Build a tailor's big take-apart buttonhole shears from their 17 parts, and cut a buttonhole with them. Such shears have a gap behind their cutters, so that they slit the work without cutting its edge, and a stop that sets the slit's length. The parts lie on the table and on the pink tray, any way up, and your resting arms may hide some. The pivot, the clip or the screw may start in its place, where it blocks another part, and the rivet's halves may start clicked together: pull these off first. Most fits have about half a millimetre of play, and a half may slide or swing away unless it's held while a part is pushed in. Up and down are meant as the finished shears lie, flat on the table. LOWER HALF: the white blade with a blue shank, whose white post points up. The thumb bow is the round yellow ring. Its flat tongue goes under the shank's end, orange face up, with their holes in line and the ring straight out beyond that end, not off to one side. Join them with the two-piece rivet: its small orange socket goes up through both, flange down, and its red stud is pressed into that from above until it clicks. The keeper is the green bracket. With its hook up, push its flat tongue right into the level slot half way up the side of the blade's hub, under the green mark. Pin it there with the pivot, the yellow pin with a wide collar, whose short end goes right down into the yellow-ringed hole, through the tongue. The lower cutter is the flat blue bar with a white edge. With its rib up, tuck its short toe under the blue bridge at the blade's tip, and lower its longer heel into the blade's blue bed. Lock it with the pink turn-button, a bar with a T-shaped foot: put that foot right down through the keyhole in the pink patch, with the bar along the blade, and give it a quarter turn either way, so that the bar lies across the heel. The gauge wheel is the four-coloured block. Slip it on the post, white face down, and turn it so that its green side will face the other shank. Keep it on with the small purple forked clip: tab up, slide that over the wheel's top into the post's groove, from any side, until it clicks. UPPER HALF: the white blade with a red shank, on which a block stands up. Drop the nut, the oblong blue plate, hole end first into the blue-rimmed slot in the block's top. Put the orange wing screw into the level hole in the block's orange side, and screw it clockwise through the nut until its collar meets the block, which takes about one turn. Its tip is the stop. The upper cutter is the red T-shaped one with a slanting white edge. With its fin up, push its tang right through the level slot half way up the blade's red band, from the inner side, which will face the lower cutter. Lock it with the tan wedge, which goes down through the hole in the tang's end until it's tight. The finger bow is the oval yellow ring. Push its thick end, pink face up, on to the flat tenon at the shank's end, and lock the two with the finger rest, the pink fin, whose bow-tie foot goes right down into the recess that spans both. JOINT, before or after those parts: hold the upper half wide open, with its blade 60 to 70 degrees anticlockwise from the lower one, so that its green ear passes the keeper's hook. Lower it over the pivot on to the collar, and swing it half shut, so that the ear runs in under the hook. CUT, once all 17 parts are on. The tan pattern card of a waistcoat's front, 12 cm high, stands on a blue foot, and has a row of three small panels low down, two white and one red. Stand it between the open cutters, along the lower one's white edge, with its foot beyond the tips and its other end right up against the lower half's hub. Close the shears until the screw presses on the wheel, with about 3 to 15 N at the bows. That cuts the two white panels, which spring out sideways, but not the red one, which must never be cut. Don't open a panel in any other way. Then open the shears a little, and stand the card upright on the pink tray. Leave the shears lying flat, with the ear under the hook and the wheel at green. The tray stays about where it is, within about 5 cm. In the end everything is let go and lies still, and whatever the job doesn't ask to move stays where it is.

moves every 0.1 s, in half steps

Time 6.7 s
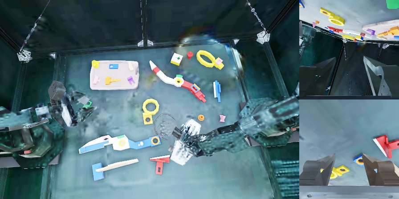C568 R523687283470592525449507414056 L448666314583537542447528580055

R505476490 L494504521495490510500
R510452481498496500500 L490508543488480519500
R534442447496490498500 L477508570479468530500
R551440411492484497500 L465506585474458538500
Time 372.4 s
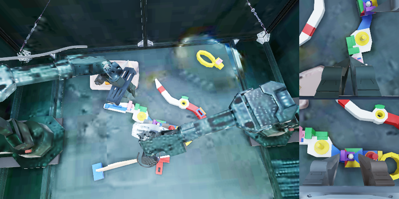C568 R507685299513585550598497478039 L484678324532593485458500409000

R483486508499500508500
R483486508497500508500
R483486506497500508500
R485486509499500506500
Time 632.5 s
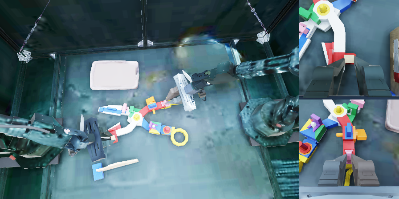C568 R516689322436575485473497596008 L463688286547587514529500404017

R503510488 L494510503
R503510488 L494510503
R503510488 L494510503
R503510488 L494510503
R503510488 L494510503
R503510488 L494510503
R503510488 L494510503
R503510488 L494510503
R503510488 L494510503
R503510488 L494510503
R503510488 L494510503
R503510488 L494510503
R503510488 L494510503
R501506494500500500494 L498504502500500502490
R498500502 L502498498500502500490
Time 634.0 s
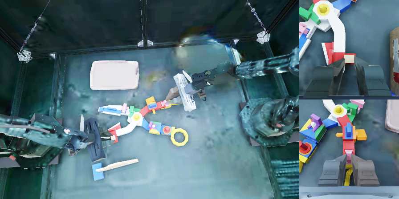C568 R516689322435575485474497596008 L463688286547587514529500404017

R500500500498500500514 L502498500500500500514
R500500498500500500513 L500500498500500500512
R498500500500500500510 L500502500500500500509
R494496501
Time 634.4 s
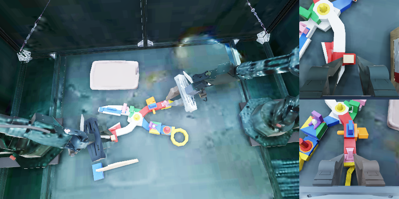C568 R517690322436576484473497596019 L463688286547587514529500404028

R492496501
R492494501
R492492503
R492492503
R496478504 L498482498
R500462504 L494464497
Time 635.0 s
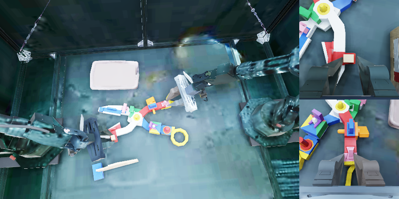C568 R517690322437576484473498596019 L462687286546587514529500404028

R497442506 L496440496
R493430505501498506500 L503424490
R499442512518460504500 L499404466496502502500
R504456521532422501500 L494390441493504505500
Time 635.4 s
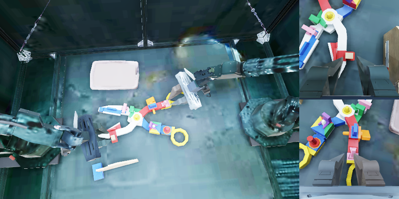C568 R520683321441578478458494591019 L461675284545588515531500405028

R511470529541398496500 L486408402491508511500
R515484532543392492500 L480430379490508515500
R517494530544388486500 L478490379492508517500
R517498530542386482500 L481538389494508516500
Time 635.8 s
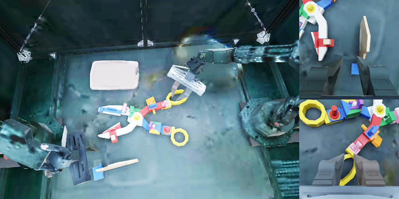C568 R525683325468588466410483540019 L457668266536593509528499404028

R517500530541390476500 L489560427497506512500
R517502528539394474500 L495560455499506506500
R508508523531416477500 L498536482
R500512518524438482500 L499516490
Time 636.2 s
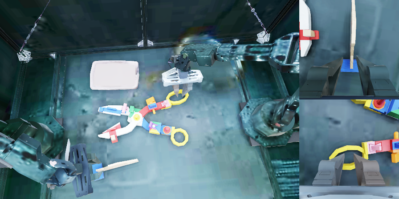C568 R531687329502596474402497480019 L457676259533594508526499404028

R493504513515468491500 L499504494
R487492509508488501500 L497502494
R483484506504496504481 L497500494
R481484504501498506481 L497500494
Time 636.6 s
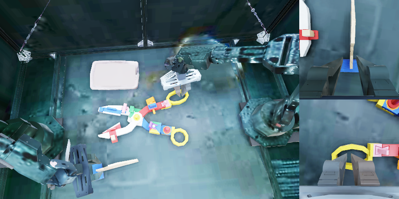C568 R532688330509597478404502471009 L457677259533594508526499404028

R481484504501500506492 L496500496
R481484504501500506500 L496500496
R481484506501500506500 L499500494
R481484504501500506500 L499500494
R481484504503500506500 L499500494
R481484504503500506500 L499498494
R481484504501500506500 L499498494
R481484504501500506500 L498498496
